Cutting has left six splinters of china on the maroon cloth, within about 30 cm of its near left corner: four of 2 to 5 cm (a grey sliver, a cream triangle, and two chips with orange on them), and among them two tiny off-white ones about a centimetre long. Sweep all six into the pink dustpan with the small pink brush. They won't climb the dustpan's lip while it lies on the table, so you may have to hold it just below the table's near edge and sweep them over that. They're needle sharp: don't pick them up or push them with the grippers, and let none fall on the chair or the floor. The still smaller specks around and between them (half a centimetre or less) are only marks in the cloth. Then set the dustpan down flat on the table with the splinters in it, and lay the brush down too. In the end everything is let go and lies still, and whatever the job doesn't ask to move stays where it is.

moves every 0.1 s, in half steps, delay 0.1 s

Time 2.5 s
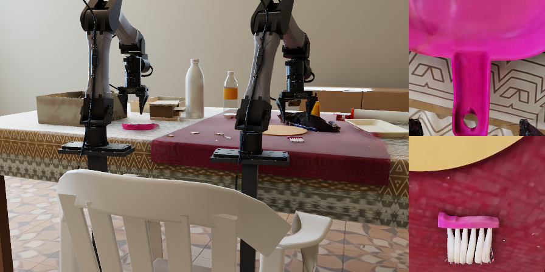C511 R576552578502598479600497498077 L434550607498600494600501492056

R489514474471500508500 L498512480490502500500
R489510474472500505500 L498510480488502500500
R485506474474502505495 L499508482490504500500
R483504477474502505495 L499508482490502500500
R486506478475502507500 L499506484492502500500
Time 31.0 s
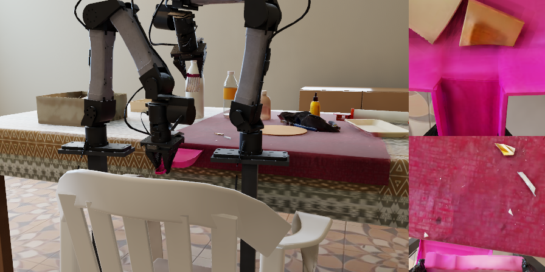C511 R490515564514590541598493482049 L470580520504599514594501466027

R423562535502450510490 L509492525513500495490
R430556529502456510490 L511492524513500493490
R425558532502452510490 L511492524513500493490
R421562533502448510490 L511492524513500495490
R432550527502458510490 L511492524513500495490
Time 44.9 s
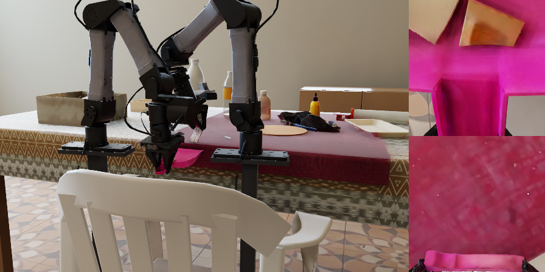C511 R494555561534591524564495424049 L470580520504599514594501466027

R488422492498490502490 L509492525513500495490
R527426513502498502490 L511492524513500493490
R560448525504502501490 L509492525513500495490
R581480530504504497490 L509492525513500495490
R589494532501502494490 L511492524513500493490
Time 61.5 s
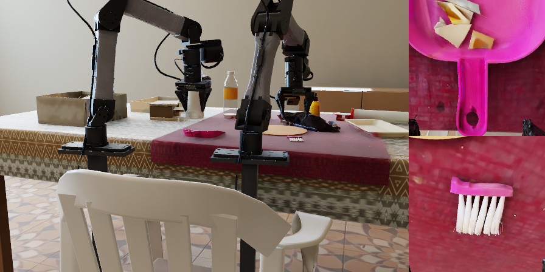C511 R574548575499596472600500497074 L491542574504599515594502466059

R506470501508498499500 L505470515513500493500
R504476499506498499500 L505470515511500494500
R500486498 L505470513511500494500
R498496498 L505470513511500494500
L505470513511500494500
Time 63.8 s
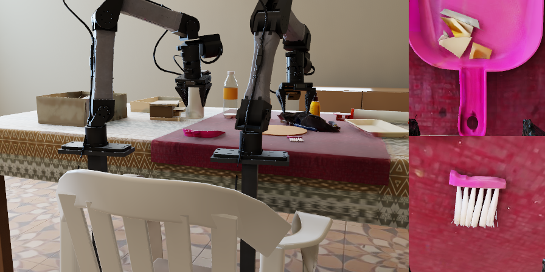C511 R575545575500597475600500498074 L491538576506598521594501466059

done
